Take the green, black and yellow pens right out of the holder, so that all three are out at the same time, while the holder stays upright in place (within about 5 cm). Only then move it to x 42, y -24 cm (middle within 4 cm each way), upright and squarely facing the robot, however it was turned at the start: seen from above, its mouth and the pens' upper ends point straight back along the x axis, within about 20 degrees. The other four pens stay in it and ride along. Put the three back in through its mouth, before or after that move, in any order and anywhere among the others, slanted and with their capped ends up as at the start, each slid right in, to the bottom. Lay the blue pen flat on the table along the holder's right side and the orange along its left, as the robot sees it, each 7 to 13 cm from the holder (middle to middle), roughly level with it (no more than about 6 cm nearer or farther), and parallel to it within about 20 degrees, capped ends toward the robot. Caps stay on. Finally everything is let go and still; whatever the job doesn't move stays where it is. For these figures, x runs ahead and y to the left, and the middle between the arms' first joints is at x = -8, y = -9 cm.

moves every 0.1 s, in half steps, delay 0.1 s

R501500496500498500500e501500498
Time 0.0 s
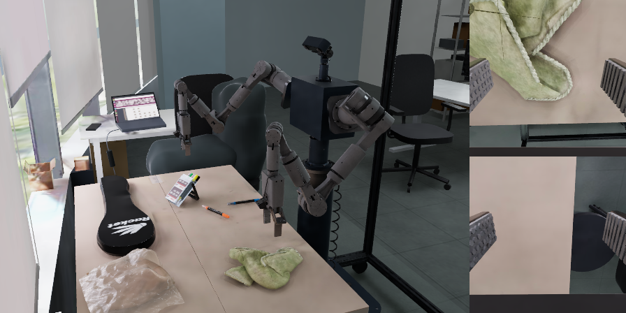C520 R437689766502600499467502595082e477659793 L529688575502600500470501595083e564667582

R506500479498488499500e502500490
R509504463498474499500e502500484
R512506449498464499500e504500478
R518508434497454501500e505500470
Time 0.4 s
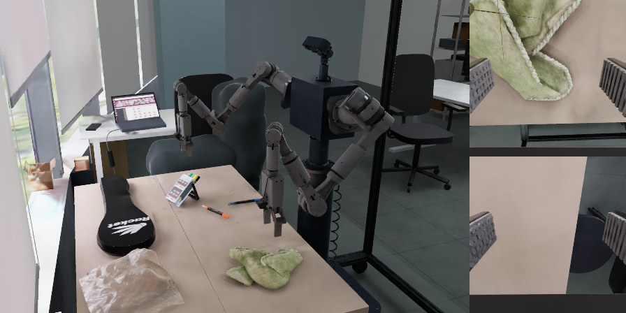C520 R438690761503600499453502588082e477659791 L529688575502600500470501595082e564667582

R524508422496444501500e507500464
R532510412496436499500e506498460
R540510402496430501500e508496456
R547508394496424501500e509496452
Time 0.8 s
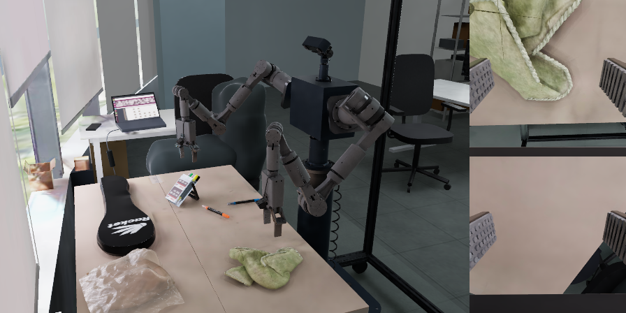C520 R444693744504600498418504558082e478658783 L529688575502600500470501595082e564667582

R554508392496418501500e510494448
R564508389495414502500e512492449
R572508390495412502500e513492447
R580506393495408502500e514488445
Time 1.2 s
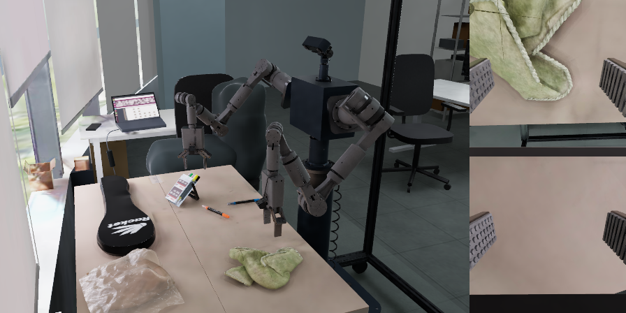C520 R454695725504600498400504506082e480657775 L529688575501600500470501595082e564667582

R587506398495408502500e516488446
R591506403495408502500e516486446
R594506411497410503500e517484449
R597506421497412503500e517484449
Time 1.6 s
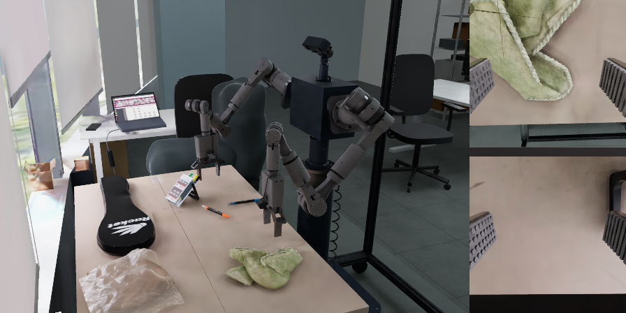C520 R474698703504600498424502435082e484655764 L529688575501600500470501595082e564667582

R596506431497414503500e517484453
R592506440499418504500e517482455
R589506450501422504500e516482457
R583508460501428504500e516484461
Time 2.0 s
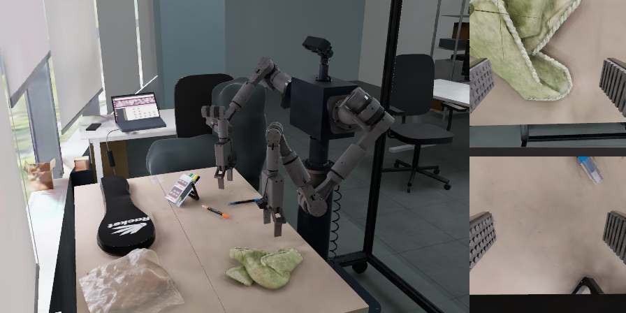C520 R490700691503600499469500405082e486652756 L529688575501600500470501595082e564667582

R574508467499436504500e516486468
R565506475499444504500e514488473
R556506480501454503500e512488474
R546504485501462503500e510488478
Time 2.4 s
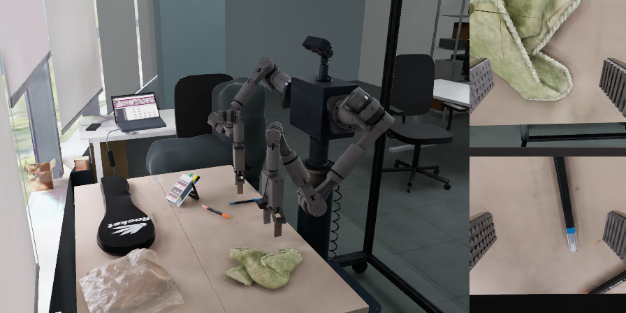C520 R504702685501600500513500401082e489650750 L529688575501600500470501595082e564667582

R534500489499472502500e508492484
R521500495499484502500e505496491
R511498498500494500500e502496494
R507496498
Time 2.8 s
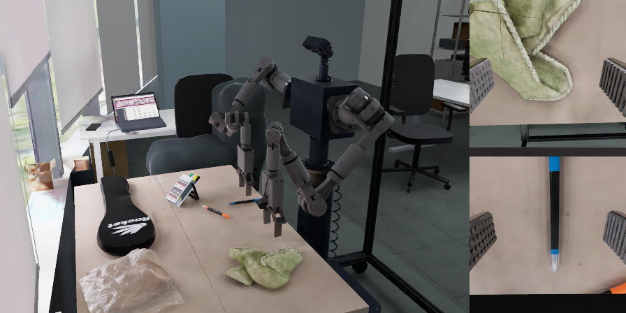C520 R509703684500600501529501404082e490648747 L529688575501600500470501595082e564667582

R505496498
R505496498
R505496498
R503498497
hold
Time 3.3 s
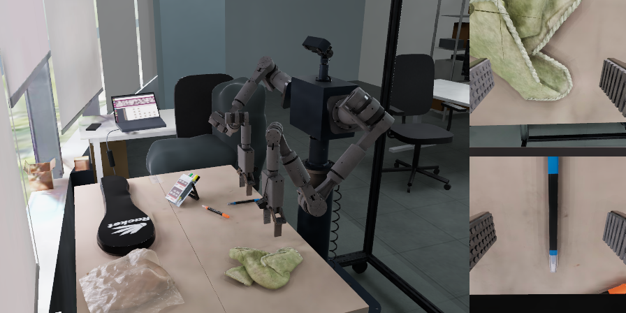C520 R509703684500600501530500404082e490648747 L529688575501600500470501595082e564667582

hold
hold
hold
R499512497500500500461
R498524495500502500461
